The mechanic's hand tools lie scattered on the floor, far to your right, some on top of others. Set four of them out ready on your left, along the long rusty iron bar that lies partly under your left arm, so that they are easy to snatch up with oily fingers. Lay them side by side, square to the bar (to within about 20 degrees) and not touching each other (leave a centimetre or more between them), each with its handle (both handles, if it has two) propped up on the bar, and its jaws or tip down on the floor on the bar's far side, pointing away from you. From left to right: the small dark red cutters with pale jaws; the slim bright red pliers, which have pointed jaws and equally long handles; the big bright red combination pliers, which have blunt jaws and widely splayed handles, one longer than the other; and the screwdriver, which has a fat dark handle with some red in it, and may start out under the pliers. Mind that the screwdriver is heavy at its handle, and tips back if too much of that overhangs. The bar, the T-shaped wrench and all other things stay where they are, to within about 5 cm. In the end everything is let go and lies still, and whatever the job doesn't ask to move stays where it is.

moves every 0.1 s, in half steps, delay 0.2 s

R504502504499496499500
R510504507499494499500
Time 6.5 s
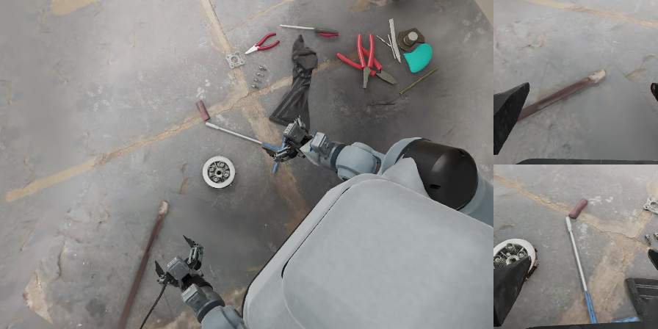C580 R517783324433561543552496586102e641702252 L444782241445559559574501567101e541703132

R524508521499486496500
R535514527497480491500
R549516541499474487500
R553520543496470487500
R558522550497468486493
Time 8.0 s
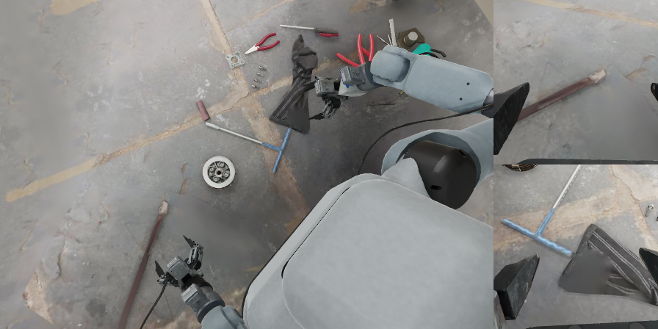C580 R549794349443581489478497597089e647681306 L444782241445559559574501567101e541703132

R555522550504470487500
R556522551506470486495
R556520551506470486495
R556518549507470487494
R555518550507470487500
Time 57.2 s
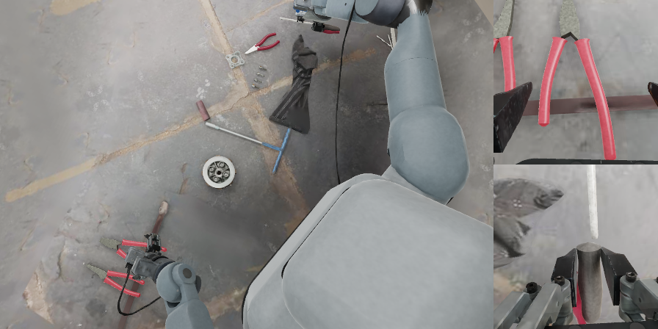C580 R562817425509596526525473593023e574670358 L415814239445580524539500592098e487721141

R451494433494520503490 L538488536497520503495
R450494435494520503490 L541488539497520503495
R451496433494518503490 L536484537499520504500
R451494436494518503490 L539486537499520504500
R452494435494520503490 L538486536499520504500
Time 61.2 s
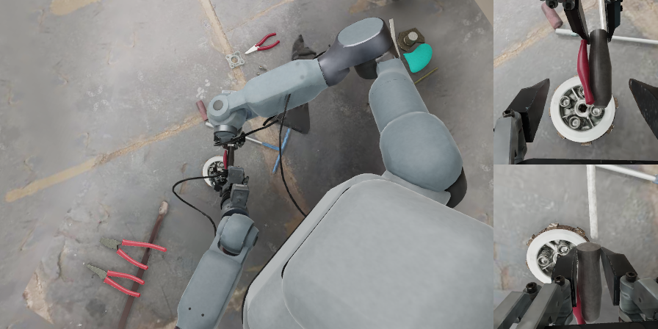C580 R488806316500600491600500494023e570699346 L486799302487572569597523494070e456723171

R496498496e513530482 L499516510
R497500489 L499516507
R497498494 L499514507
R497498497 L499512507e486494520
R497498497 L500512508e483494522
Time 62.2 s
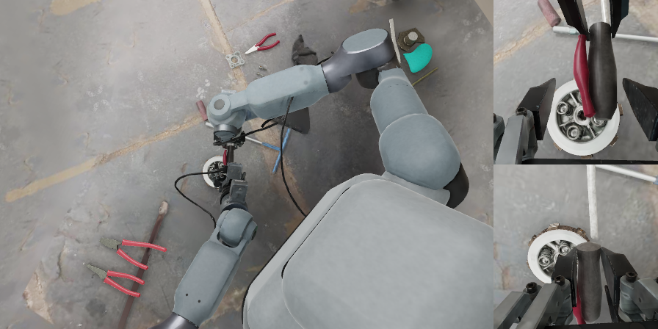C580 R488806316499600492600500494023e572704343 L485804306487571569597524494041e453723178

R500500494 L496500501501500501465
R499500493 L497500500501500501465
R499500493 L497500500500500503464
R500500494
R500500494
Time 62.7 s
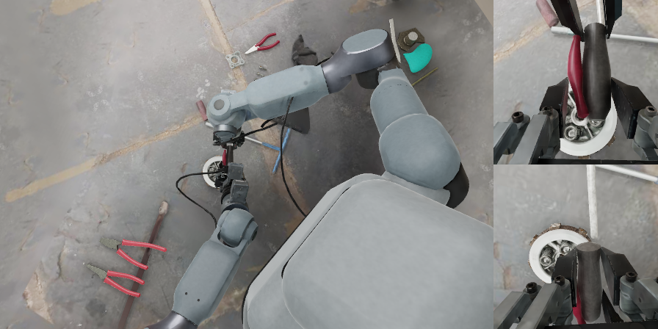C580 R487806316499600492600500494023e572704343 L485805306487571569597523494036e452722179

R500500494
R500500494
R500500494
R500500494
R501500496
R501500496
R501498496500500500530
R501498496500500500530
R500494500500498500526
R500488508500500500509 Le486490508
R500476520501498501500 L499500499e484490507
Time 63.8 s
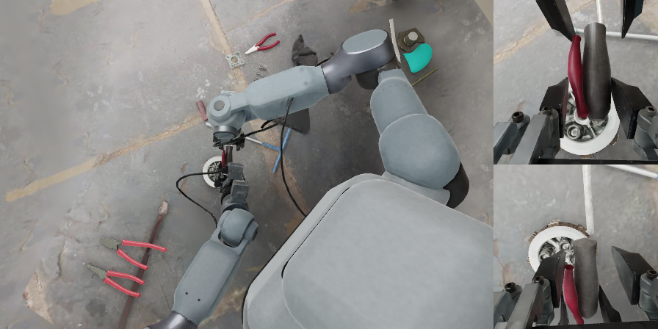C580 R488805314500600491600500495050e572704343 L485805306486571569597525494036e452722179

R498466533503496500500 L494498497501498499490
R498468544503488500500 L486500489500492497490
R500474551503480500500e507484510 L482500484499488496490
R508492565504474499495e507486510 L475500477500482494490
R509506572504468499495 L468500473500478494490
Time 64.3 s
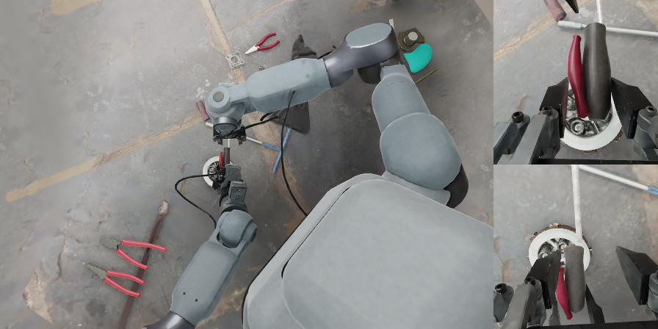C580 R489799320502600491600499505052e573701345 L481805303483572568597524499036e451721178

R514512576506466497493 L465504467500476494490e503496477
R512512575506466497500 L462502470503476494490e502496479
R514512574506466497494 L462502467501476496490
R515512575507466499500 L464504466500476494490
R515512575507466499495 L463502469501476493490
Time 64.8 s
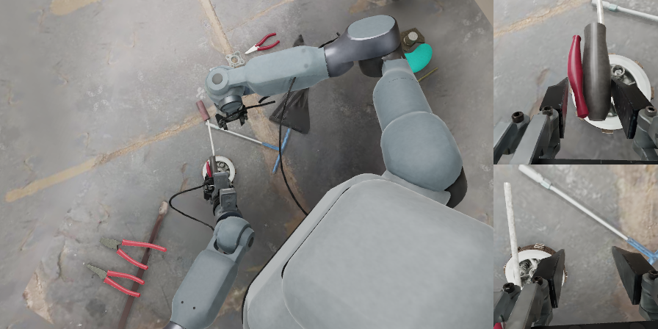C580 R492802335506600494593497537043e573697348 L471807295471572563596521520036e452721172

R515512575506464497500 L461502469501474493490
R514512574506464497500 L461502469503474494490
R515510575507466499500e490464518 L461502469503476494490
R516510574507466499500e477434531 L461504466503476494490
R519508577507464499500 L459502467503476494490
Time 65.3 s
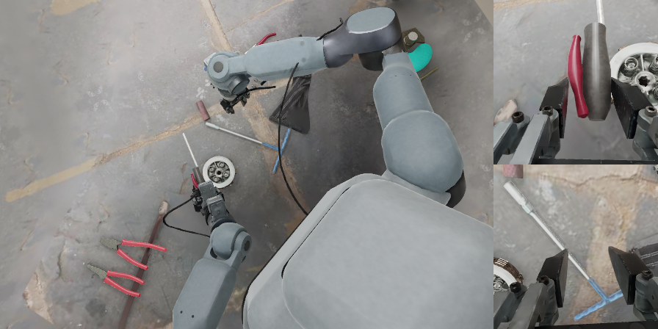C580 R495805351508600500575494566039e569690351 L460808287462573556590516541036e456721166

R519508579509464497500 L461502469503476494490
R523508584510464496500e429394522 L458502469501474496490e521504479
R522508582509462497500e439420509 L459504467501474496490e524506479
R522506585510462499500 L462504467503474494490
R522506579508464500500 L459504467504474496490
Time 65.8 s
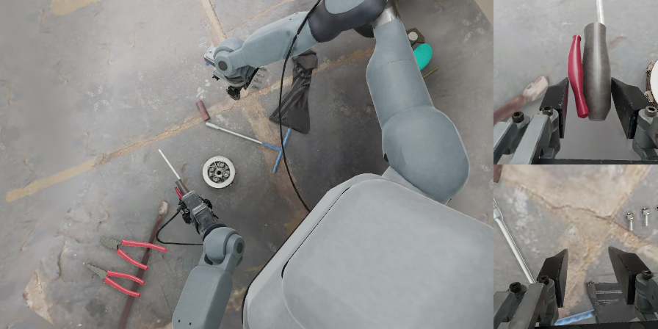C580 R498809366506600506548491587039e558671357 L449809278453574548579512560036e459721161

R518508569506464500500e476474498 L456504467504476496490
R516508571506466500500e469472497 L456506464504476496490
R516506577508464500500 L455504463503474497490
R518506575507464501500 L458506463503474497490
R518508572506464500500 L459506467504474496490
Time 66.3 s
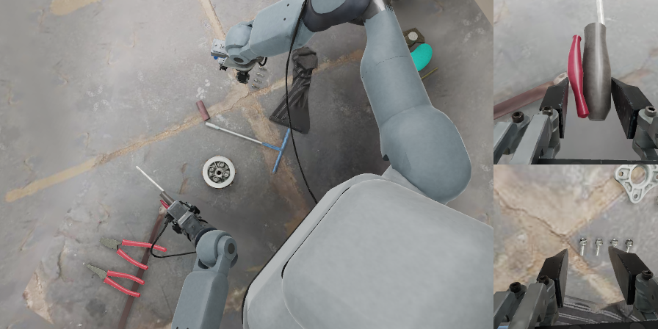C580 R502811383502599513516487598039e552664357 L439810269445574538564507577036e462721157

R516506574506464500500e477494494 L458506466504474496490
R515506572506464503500e480500494 L455504466504476499490e520506489
R519506577507464501500 L456506464504476499490e521506490
R519506577507464501500 L461508466504474499490
R518510569504464501500 L465512473504478499490
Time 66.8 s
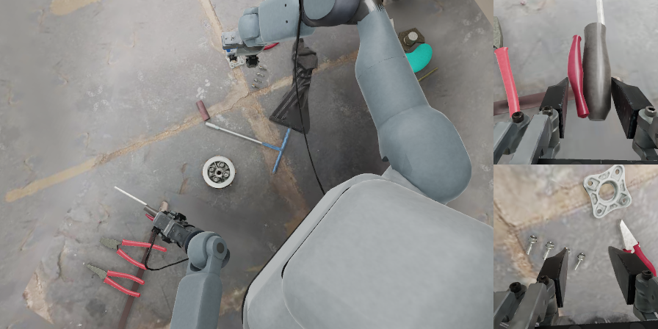C580 R505814399495599516483483597039e548665356 L428811260440575528545503589036e464722155

R521510567504466501500 L472518477504482499490
R515506547504482501500 L483514486501490499490
R512514535503488500500 L492518491501494499490
R507522530501484501500 L493522496501494499490
R511520531503486500500 L493522493
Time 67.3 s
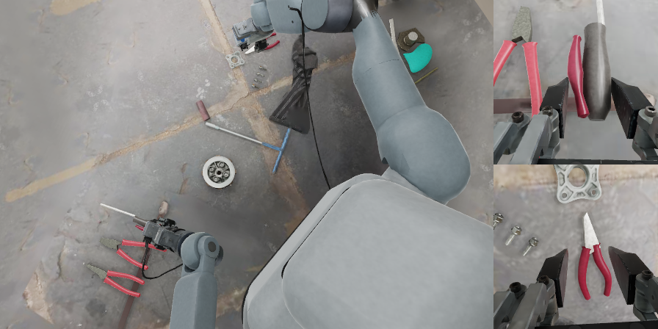C580 R507817410488598516460480590039e548671354 L421814255437574522533501594036e467723155

R511518523503494497500 L496518499
R506516514 L497514500
R501516507500498500500e506526494 L500512503
R503512509e509524494 L500510503
R504510510 L500510503
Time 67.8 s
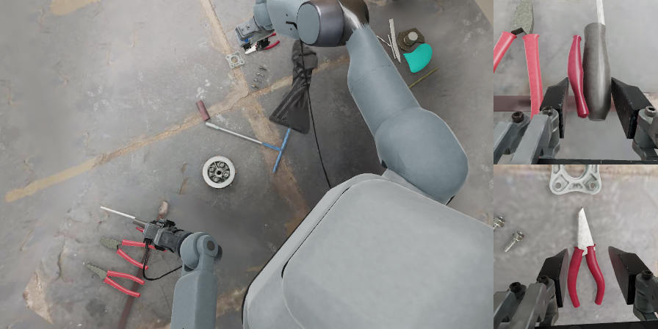C580 R508823414488598516454480587039e547679352 L421819254437575520531501595036e468724156

R506510509 L499508504
R501512504 L499508504
R500508503 L500504506
R501502504 L501502504
R501498507 L501500504
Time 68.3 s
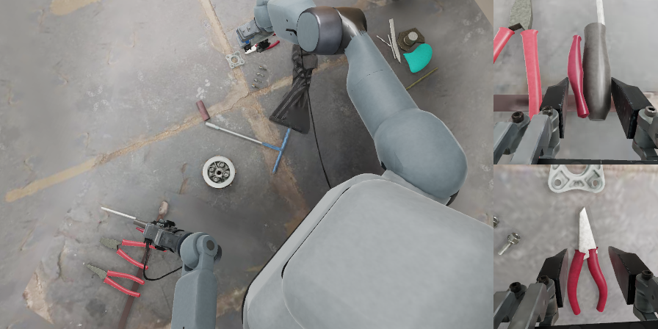C580 R508826414487598516454480587039e547684350 L420821254437575520531501595036e468725157

R501498504 L501498504
L501498504
L501500504
L501500504
L501498504
L501498504
L501498504
L501498504
L501498504
L501498504
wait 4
R497508503500498500500 L500508500
R496516504 L501518501
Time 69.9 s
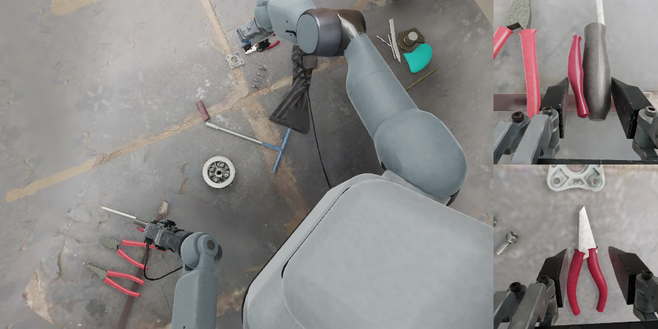C580 R508826415487598516454480587039e547686349 L420821254437575520531500595036e469725157

R499528501 L500528497
R500534500 L500534494
R501528501 L499530493
R500520503 L499522493
R499510504500500500483 L496512496500498500518
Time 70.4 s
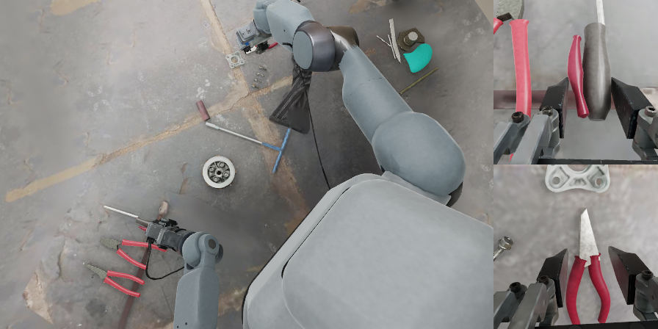C580 R508832415487598516453480586039e546695344 L421827255437575521531500595036e470726159

R499508501500498500483e499538473 L497506497500498500518
R500504506503500500467 L500502497500500500516
R501502504501500499475 L499502496500500500505
R501504499500500500483 L499496496
R499504499500500500483 L499488493
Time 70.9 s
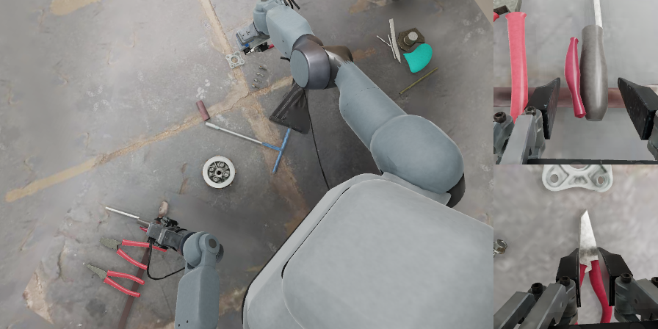C580 R508833416488598516453480586018e545701340 L421828255437574521531499595052e470726159

R500494497500500500483 L499470493
R499486496 L501454493
R500470489 L503446497
R499458487 L503448497e503490480
R497460489 L503466497e506496486
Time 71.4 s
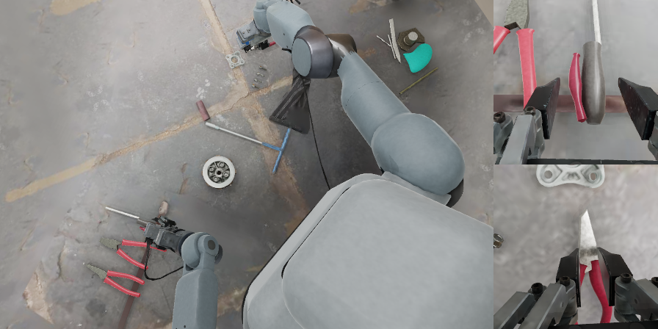C580 R508830416487598517453479586018e546694345 L421819255436574521531499595052e469725157

R499472490 L501484496
R500482489 L500494494
R501484496 L499496493
R500484500 L500498492
R501492499 L500500492
